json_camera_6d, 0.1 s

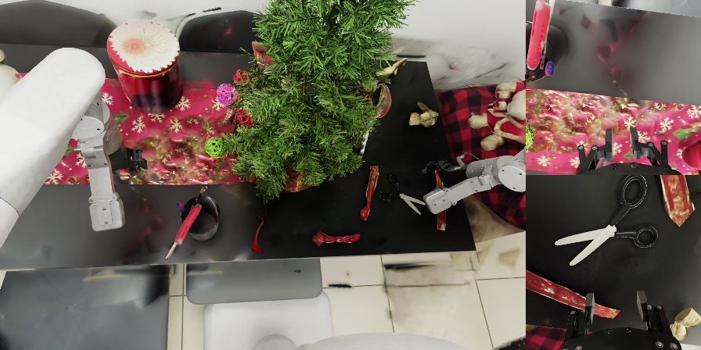R 451 12 916, -22 11 97, -55 -83 -3, 51. L -272 -8 682, -13 35 93, -97 17 -20, 21. Camera 861, 13 -35 -93
{"right": {"position": [0.451, 0.012, 0.916], "rotation": [-0.803, 0.543, -0.245, -0.553, -0.832, -0.034], "gripper": 0.051}, "left": {"position": [-0.272, -0.008, 0.682], "rotation": [0.225, 0.921, -0.317, -0.966, 0.168, -0.197], "gripper": 0.021}}

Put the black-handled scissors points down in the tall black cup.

{"right": {"position": [0.428, 0.012, 0.913], "rotation": [-0.912, 0.292, -0.289, -0.313, -0.949, 0.029], "gripper": 0.052}, "left": {"position": [-0.272, -0.008, 0.682], "rotation": [0.226, 0.921, -0.318, -0.966, 0.169, -0.197], "gripper": 0.022}}
